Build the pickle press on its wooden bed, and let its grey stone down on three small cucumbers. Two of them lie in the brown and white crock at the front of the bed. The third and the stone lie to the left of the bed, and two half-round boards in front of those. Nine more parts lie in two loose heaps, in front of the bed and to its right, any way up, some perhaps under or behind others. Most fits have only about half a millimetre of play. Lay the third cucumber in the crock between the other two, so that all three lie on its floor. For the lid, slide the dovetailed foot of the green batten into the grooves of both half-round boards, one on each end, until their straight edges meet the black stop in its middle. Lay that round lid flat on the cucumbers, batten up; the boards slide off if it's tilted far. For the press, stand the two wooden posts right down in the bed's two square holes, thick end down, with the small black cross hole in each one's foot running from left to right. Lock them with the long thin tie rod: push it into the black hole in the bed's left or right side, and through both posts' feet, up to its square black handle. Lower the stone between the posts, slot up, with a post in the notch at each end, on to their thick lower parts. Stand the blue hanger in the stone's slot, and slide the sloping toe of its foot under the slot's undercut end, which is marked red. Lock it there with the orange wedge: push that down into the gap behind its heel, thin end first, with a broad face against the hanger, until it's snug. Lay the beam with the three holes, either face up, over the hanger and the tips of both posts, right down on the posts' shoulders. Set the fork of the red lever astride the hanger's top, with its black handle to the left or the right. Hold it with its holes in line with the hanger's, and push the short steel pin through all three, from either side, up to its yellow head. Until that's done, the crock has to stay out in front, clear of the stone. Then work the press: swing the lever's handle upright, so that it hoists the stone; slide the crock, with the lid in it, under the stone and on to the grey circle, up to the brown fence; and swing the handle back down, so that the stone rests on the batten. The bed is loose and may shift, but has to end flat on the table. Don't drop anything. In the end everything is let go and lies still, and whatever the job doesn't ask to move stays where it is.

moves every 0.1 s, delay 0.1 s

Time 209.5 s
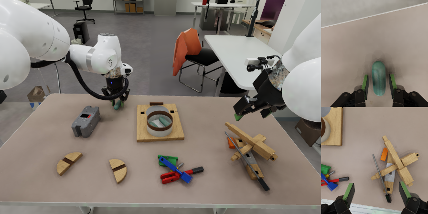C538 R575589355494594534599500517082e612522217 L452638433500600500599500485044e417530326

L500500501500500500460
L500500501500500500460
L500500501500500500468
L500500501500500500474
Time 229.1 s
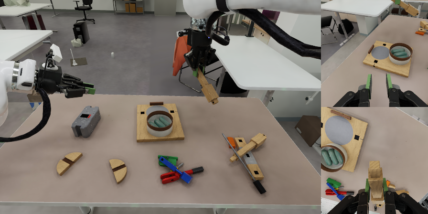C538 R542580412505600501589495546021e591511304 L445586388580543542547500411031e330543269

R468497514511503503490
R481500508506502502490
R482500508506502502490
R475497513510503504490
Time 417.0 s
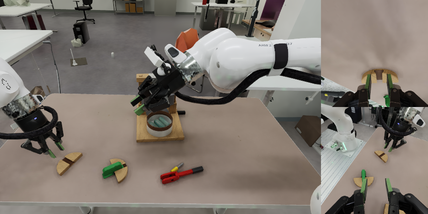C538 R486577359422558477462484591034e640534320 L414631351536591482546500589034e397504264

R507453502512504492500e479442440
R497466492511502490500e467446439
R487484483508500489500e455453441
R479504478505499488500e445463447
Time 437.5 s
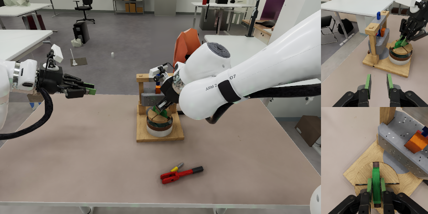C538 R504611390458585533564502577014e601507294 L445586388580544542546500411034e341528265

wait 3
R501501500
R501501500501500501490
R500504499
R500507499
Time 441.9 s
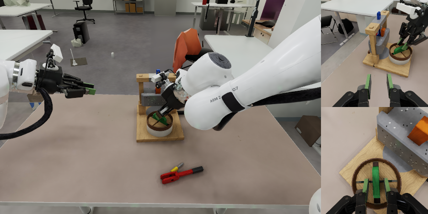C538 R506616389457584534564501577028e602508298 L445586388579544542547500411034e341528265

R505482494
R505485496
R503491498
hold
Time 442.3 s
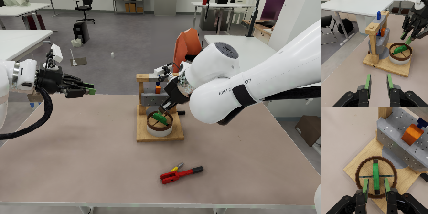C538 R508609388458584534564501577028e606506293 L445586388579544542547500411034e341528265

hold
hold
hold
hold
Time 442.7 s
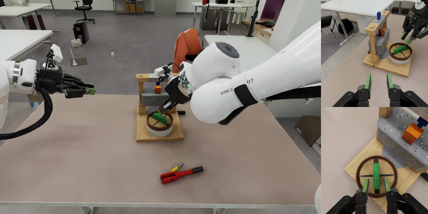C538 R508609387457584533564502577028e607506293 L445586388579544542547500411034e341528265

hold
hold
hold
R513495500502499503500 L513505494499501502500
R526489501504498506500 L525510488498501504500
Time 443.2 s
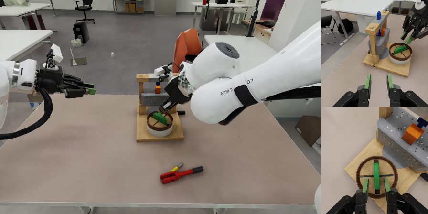C538 R509609387457584534564501577028e609506293 L446586388580544541546500411034e342528266

R536486499505497508500 L533514486498501505500
R522492497503498504500 L519508494
R517493497503498503500 L517507493498501502500
R520489499504497505500 L521509489498501503500
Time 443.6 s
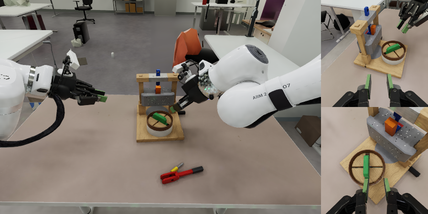C538 R520605387450578537561502579028e625508291 L456590383578549539545501411034e346524271

R534486500505497508500 L532513485497502505500
R524492497502498505500 L520508493499500504500
R518493498502498504500 L517507494499500503500
R520489500504497504500 L522508490498501503500
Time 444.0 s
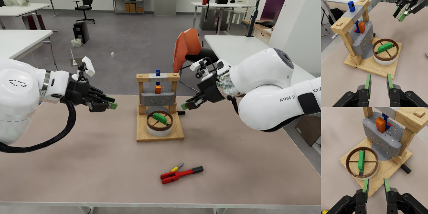C538 R530601387443572539559502581028e639513288 L465594378575555537543501410034e351520275

R534485500505497507500 L532513485497502505500
R525493497503498505500 L520508494499500504500
R519493497503497504500 L518506494499500503500
R520489500504497504500 L522508489498501503500
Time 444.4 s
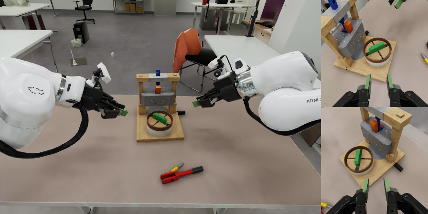C538 R540597387436565541556502583028e655521282 L475598373573560534542501409034e360515281

R533485501505497507500e543532478 L532513485497502505500
R524493498503497504500 L520508494499500503500
R519493497502497504500 L518506495499501502500
R521489500503497505500 L522509489498502503500
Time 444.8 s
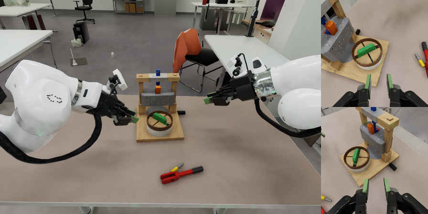C538 R550593387431558542553501585028e665530276 L484602368570564531540501408034e367512284

R534485500505497507500 L532513485498502505500
R524492498503498504500 L521507494499500504500
R518492497503498504500 L519506494499500503500
R521489500504497505500 L522508490498501503500
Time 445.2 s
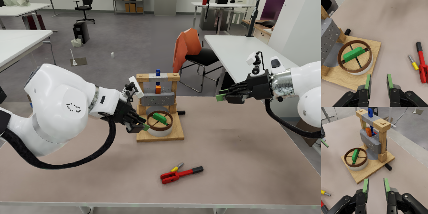C538 R560589387425551543550501587028e677546267 L494606363567569528538501407034e380508287

R533485501505497508500 L532512486497501505500
R524493498503497504500 L521508494499500503500
R506497498 L518506495499501503500
R495498500 L522508489498502503500
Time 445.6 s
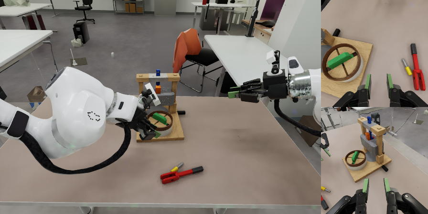C538 R569586387420543542547501588028e682557262 L503610359563573526537501407034e390506287

R499497502 L533512485497502505500
R503498500 L522508493499500503500
R502499499 L519507494499500503500
L521508490498501503500
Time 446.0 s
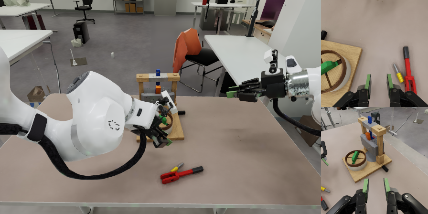C538 R568585387421544542547500588028e681556263 L513614353560577523535501406034e404505285

L533512486497502505500
L522507493499501503500
L519506494499501503500
L522508489498501503500
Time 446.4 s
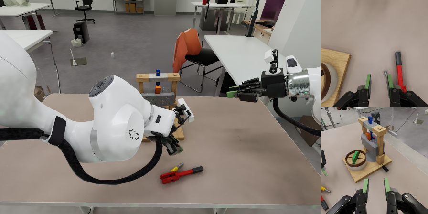C538 R568585387421544542547500588028e681556263 L522618349556581520533500406034e415506281

L530511487498501504500
L522507493499501503500
L515504495498501502500
L513503495498501502500
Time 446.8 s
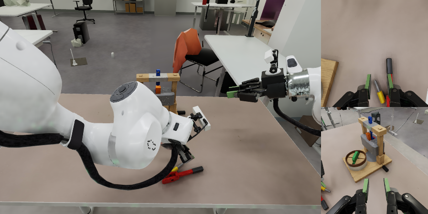C538 R568585387421544542547500588028e681556263 L531622344552584517532500405034e423508278

L515505495
L514505495500501502500
L510503496
L508501498499500501500
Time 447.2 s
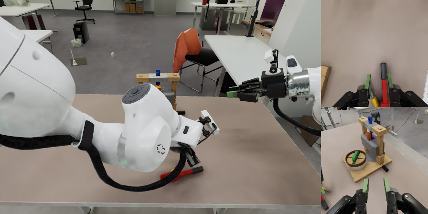C538 R568585387421544542547500588028e681556263 L537624341550585515530499405034e428509277

L508501498
L508502497500501501500
L508502497500501501500
L507502498499500501500
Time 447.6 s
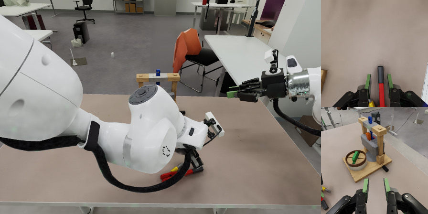C538 R568585387421544542547500588028e681556263 L539625340549586515530499405034e430510276

L505500499
L503499500
hold
hold
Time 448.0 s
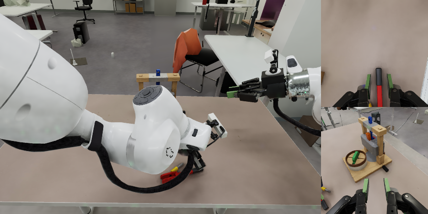C538 R568585387421544542547500588028e681556263 L540626340548586514530499405034e432511276

L503509501
L506519502
L508525503
L509522503
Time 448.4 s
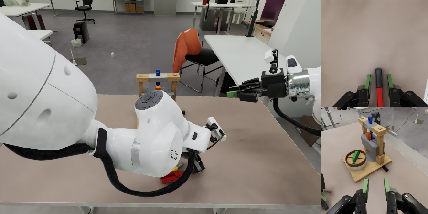C538 R568585387421544542547500588028e681556262 L541631340548587514530499405034e435512275

L507515502
L505512502
L504505501
L502501501
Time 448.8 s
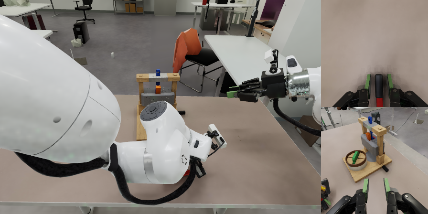C538 R568585387421544542547500588028e681556262 L543638341548587514530499405034e442516276

L501498501500501500466
L501499500500501500466
L501499500500500500469
L501499500500500500478
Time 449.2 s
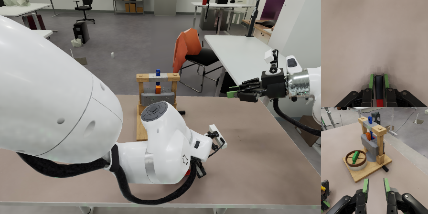C538 R568585387421544542547500588028e681556262 L543638341548587514530499405016e442516276

L501499500500500500483
L500499500500500500483
L500499500500500500484
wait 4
L500492499
L500483500
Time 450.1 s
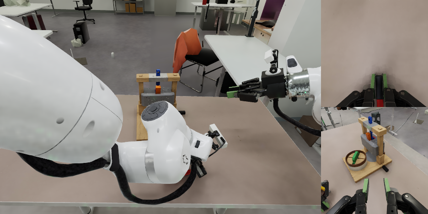C538 R568585387421544542547500588028e681556262 L544637341548587514530499405016e442516276

L499475499
L498474500
L499485500
L500497500
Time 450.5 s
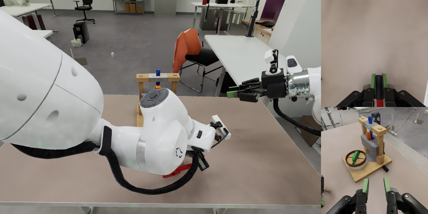C538 R568585387421544542547500588028e681556262 L544626341548587514530498405016e436513275

L499504500
hold
hold
hold
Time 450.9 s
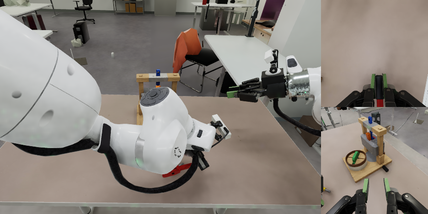C538 R568585387421544542547500588028e681556262 L543627341548587514530499405016e435512275

hold
L499480508
L498460516500501500490
L496449520499502500490
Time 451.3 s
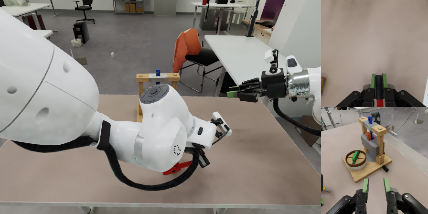C538 R568585387421544542547500588028e681556262 L544619344549586515530499404016e431511276

L494453519
L497457517500501501490
L498456516500502501490
L496454518
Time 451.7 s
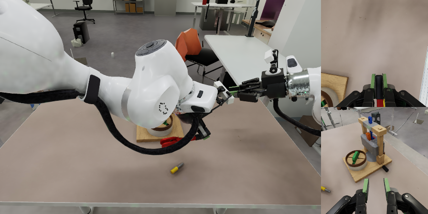C538 R568585387421544542547500588028e681556262 L542599352549586513527499404016e420507281

L495455519500501501490
L496457519500502501490
L496459522
L495471527500502501490
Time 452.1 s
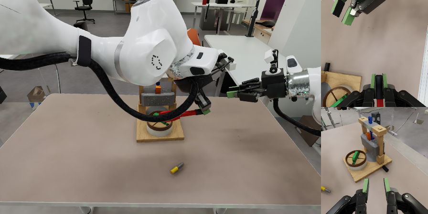C538 R568585387421544542547500588028e681556262 L541583359550586512525499403016e415506283

L495483530500503501490
L497492528
L499491528500502500490
L497490530500503500490
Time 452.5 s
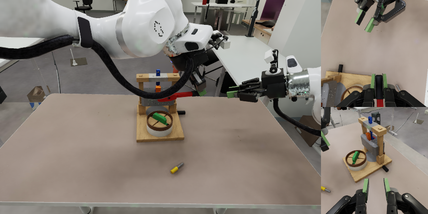C538 R568585387421544542547500588028e681556262 L539575371550586510522499402016e420508283

L494493532
L496495531500502501490
L497497532500503501490
L497499531500503500490
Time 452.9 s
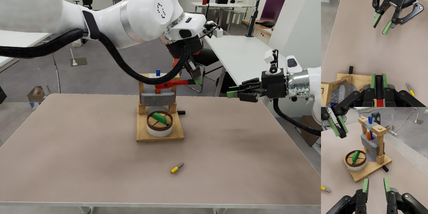C538 R568585387421544542547500588028e681556262 L537572386550586509518499402016e430512286

L497499531500503500490e517512518
L497499531
L495500531500502500490
L497501530500503500490
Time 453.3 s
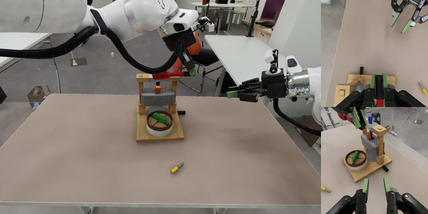C538 R568585387421544542547500588028e681556262 L534572399550586507515500401016e437517293

L499500529500503500490
L497501530
L499500517499502500490
L500500512
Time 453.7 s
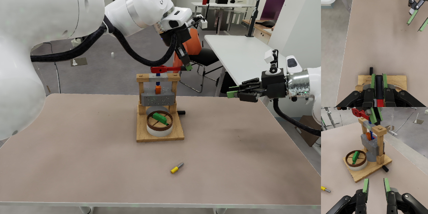C538 R568585387421544542547500588028e681556262 L534573410551586506511500401016e442523301

L499499513
L497501516500501501490
L499501511
L500500508
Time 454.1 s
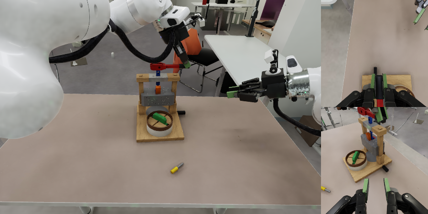C538 R568585387421544542547500588028e681556262 L533573415551586505510500401016e443527306

L500501508500501500490
L499501508
L499501508
L500500507
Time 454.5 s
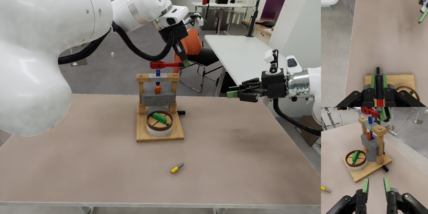C538 R568585387421544542547500588028e681556262 L532573418551586504509500400016e444530309

L500500505
L500501502
hold
hold
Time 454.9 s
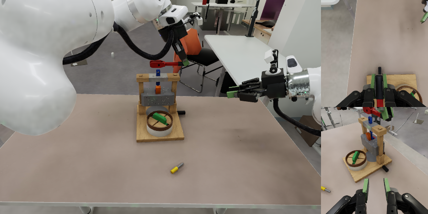C538 R568585387421544542547500588028e681556262 L532573420551586504509500400016e444531311

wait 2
L499502500500500502490
L499505500500501504490
L499507500500500504490
L500507501
L499505501
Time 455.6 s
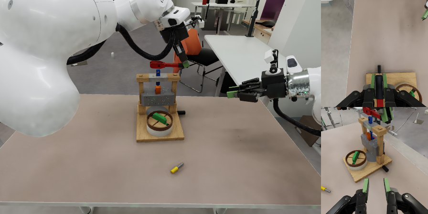C538 R568585387421544542547500588028e681556262 L532575419547588504509500400016e445532311

L499505501
L499507501
L500505500
L500505500
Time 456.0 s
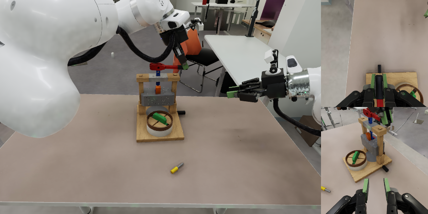C538 R568585387421544542547500588028e681556262 L532577420547588504509500400016e445532311

L500506500
L499506500
L500505500
L500505500
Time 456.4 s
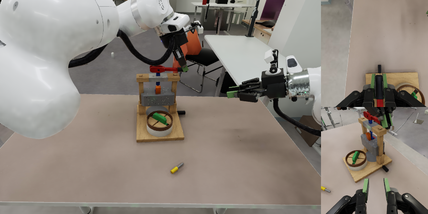C538 R568585387421544542547500588028e681556262 L532579420547588504509500400016e446532311

L500505500
L500506500
L500506500
L500505500
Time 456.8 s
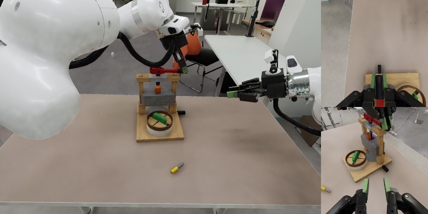C538 R568585387421544542547500588028e681556262 L532582420547588504509500400016e446532310

L500505500
L500506499
L500506500
L500503500
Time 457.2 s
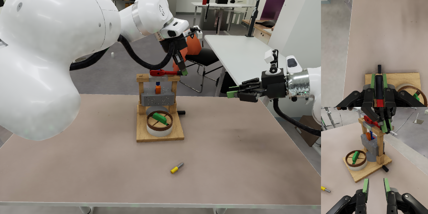C538 R568585387421544542547500588028e681556262 L532583420547588504509500400016e446532310

L500503500
L500503500
L500503500
L500503500
L500500500
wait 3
L500500500500500500514
L500500500500500500514
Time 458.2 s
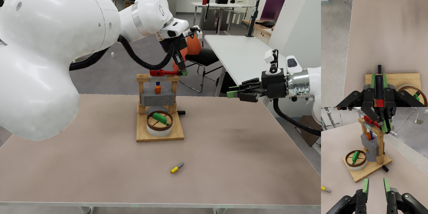C538 R568585387421544542547500588028e681556262 L532583420547588504509500400016e446532310

L500500500500500500514
L500499500500500500507
hold
hold
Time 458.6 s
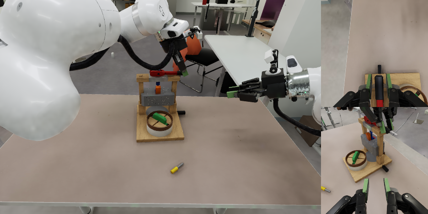C538 R568585387421544542547500588028e681556262 L532583420547588504509500400030e446532310

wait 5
L496490500
L493480499
L489470498
L488470499
L494484500
